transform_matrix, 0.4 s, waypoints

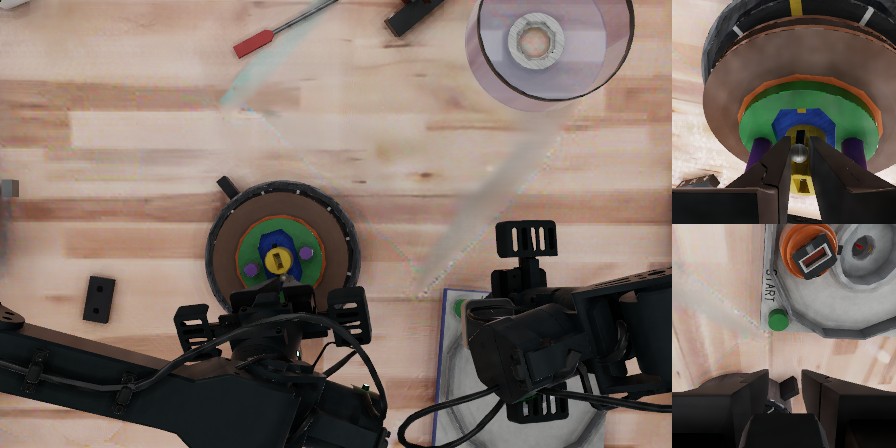R -89 -153 129, -10 32 -94, -99 -5 9, 21. L -58 57 110, 44 -7 -90, -12 98 -13, 9. Camera 4 6 856, 0 0 -100, 1 -100 0
right matrix: 0.017 -0.995 -0.099 -0.089 -0.947 -0.048 0.318 -0.153 -0.321 0.088 -0.943 0.129; gripper: 0.021
left matrix: -0.891 -0.122 0.437 -0.058 -0.167 0.984 -0.068 0.057 -0.421 -0.134 -0.897 0.110; gripper: 0.009

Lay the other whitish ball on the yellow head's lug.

right matrix: 0.018 -0.995 -0.099 -0.088 -0.949 -0.049 0.311 -0.152 -0.315 0.088 -0.945 0.129; gripper: 0.020
left matrix: -0.893 -0.119 0.434 -0.057 -0.165 0.984 -0.069 0.058 -0.419 -0.133 -0.898 0.111; gripper: 0.004
